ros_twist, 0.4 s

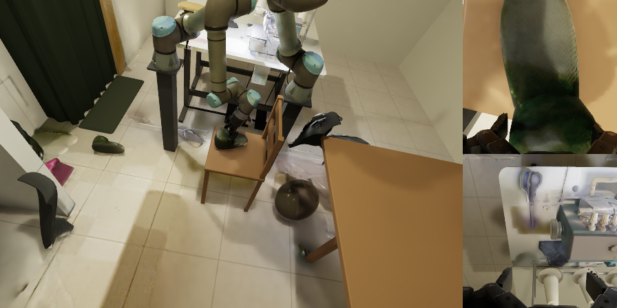R 376 -436 1149, 46 4 -89, -2 100 3, 88. L -225 -36 516, -12 30 -95, -94 -34 1, 87. Camera -1175 -53 1536, 63 -3 -78, 16 -97 16

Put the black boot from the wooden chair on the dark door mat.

right_twist: {linear: {x: 0.000, y: 0.000, z: 0.000}, angular: {x: 0.00, y: 0.00, z: 0.00}}
right_gripper: {position: 0.088}
left_twist: {linear: {x: -0.002, y: 0.010, z: -0.004}, angular: {x: 0.00, y: 0.00, z: 0.00}}
left_gripper: {position: 0.055}
